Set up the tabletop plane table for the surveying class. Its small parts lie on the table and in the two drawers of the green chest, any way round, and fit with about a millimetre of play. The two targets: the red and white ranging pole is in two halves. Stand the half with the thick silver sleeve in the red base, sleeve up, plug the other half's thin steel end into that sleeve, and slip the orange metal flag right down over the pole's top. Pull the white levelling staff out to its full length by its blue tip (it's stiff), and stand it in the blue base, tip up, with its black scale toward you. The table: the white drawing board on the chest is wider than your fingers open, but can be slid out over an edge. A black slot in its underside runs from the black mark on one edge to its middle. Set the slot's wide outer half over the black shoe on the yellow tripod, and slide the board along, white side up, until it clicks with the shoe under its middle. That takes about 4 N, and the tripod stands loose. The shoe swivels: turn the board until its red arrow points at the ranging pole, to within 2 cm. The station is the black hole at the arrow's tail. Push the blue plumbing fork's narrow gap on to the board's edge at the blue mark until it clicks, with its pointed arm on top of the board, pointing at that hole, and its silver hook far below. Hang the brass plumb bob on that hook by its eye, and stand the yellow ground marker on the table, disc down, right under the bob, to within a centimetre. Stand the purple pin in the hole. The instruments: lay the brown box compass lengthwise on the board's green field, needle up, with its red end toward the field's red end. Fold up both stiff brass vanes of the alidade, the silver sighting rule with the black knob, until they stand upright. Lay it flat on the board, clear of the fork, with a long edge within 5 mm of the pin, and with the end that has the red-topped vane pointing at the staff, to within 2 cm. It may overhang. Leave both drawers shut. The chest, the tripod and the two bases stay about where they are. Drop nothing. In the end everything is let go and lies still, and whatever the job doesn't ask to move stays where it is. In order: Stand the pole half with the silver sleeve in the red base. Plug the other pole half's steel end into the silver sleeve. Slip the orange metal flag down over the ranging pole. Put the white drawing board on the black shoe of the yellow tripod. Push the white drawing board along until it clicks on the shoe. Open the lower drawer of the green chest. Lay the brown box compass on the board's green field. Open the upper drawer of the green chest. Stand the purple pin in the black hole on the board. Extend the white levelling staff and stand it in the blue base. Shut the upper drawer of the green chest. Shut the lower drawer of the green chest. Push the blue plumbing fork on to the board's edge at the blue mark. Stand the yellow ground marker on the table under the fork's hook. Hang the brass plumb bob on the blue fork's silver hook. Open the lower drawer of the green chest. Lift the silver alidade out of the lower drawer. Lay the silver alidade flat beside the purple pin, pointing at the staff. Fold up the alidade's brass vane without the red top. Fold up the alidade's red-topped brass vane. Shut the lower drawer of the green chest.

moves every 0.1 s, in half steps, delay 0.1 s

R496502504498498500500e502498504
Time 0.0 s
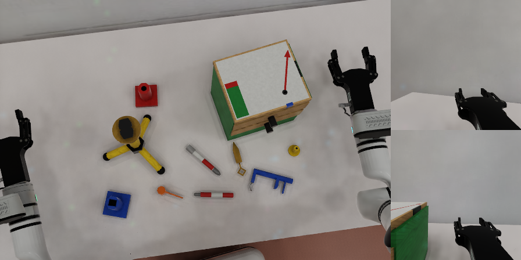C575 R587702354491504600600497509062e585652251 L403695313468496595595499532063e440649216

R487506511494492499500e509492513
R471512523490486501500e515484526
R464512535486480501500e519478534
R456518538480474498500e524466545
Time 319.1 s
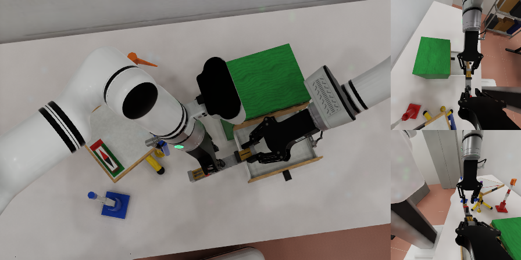C575 R526690292423556468472517595022e602615278 L513684289537593495528484405025e443598260

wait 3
L502512498
L506522497
L510526497
L512524499498500500500
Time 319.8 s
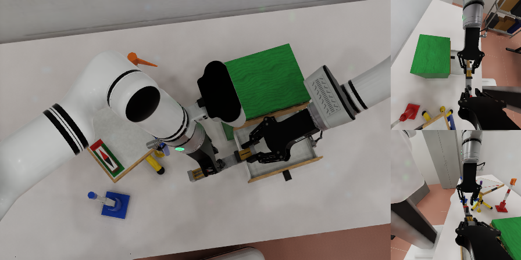C575 R526690292424556468472517595022e601615278 L513688288536593494528483405025e444599260

L510520499
L510516497
L508514499
L506514501
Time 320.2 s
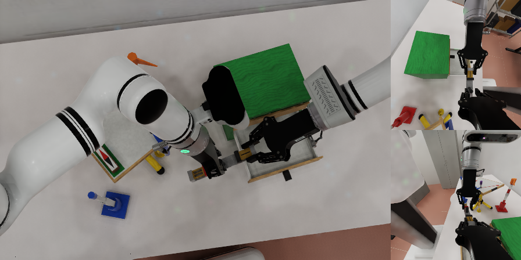C575 R526690292424556468472517595022e601615278 L515692288536593493528483406025e446602260

L506510501
L506510501
L506512501
L504508500
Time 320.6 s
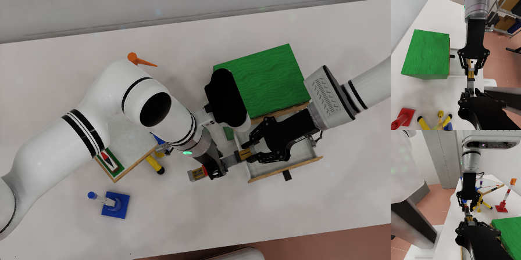C575 R526690292424556468472517595022e601615278 L515694288536593493528483406025e447603260

hold
hold
hold
hold
L500500502500500500475
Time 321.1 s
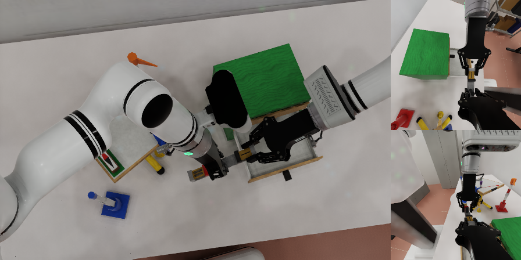C575 R526690292424556468472517595022e601615278 L516694288536593493528483406025e448603260

L500500500500500500475
L502498498500500500487
L502498500500500500490
L500498500500500500490
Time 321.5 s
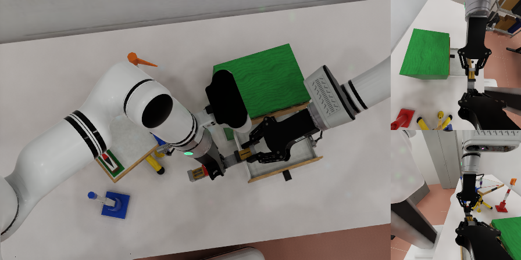C575 R526690292424556468472517595022e601615278 L516694288536593494528483406012e448603260

L500498500500500500490
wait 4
R500500500502500500517
R500500500502500500517
R502500500500500500514
hold
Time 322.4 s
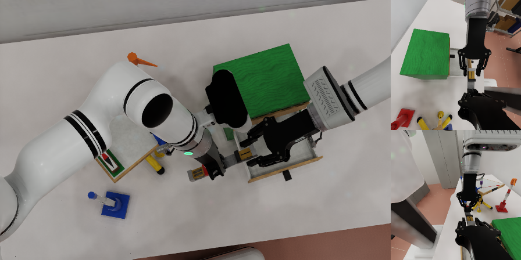C575 R527690292424556468472517595037e602614278 L516694288536593493528483406012e448603260

hold
hold
hold
R508494503
R516488506
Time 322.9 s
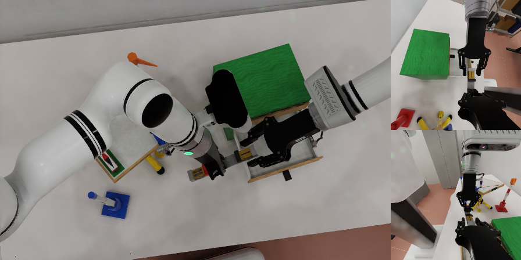C575 R527690292424556467472517595038e602614278 L516694288536593494528483406012e448603260

R527480513
R532476517
R531466511500502502500 L507482495503498492490
R528458503499502506500 L511462487503498486490
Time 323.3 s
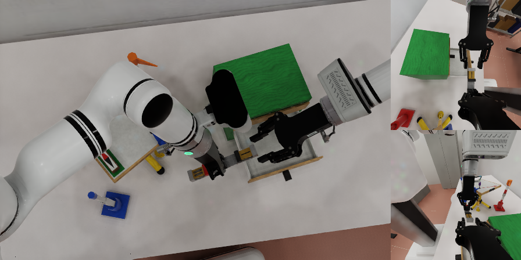C575 R532685294423555468472516595038e604612277 L517693287538592494528483406012e445603259

R518438482494504516500 L512442485506496481490
R508424465491506525500 L514430481508494477490
R503434466491506525500 L510438485508496481490
R502452476494506519500 L503452492506496484490
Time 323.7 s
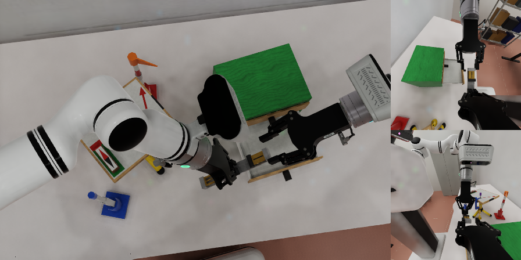C575 R534671289415542468472516595038e611609274 L521680282551586499527483405012e435600257

R499476488497502510500 L500476498503498492490
R502494496 L496494500
hold
hold
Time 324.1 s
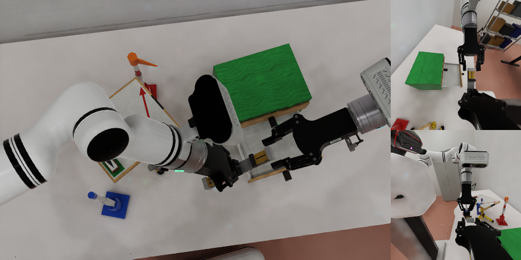C575 R533668287413537468472516595038e614609272 L521676282555584501527483405012e431599255

hold
R490504497
R481508492498502500500
R475510489
R479510492
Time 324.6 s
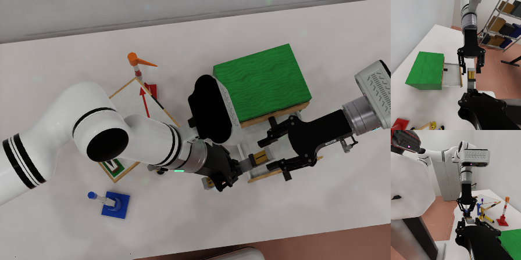C575 R530669287413537469473516595038e614610271 L521676282555584501527483405012e431599255

R483508492
R487508493
R489508493
R487508493
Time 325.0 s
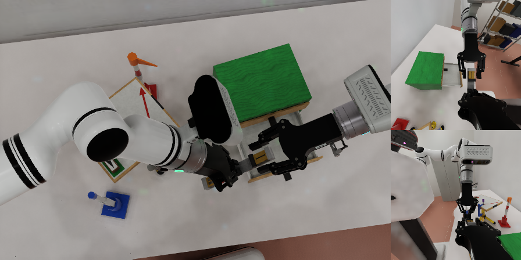C575 R527670286412537469473516595038e613610271 L521676282554584501527483405012e431599255

R492506495
R492506495
R490506495
R492504495
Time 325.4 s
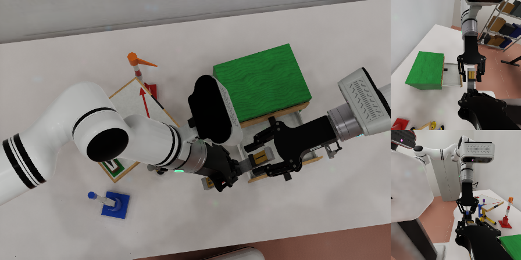C575 R525671285412537469473517595038e613611271 L521676282554584501527483405012e431599255

R498504496
R500504498
hold
hold
R502502498498500500462
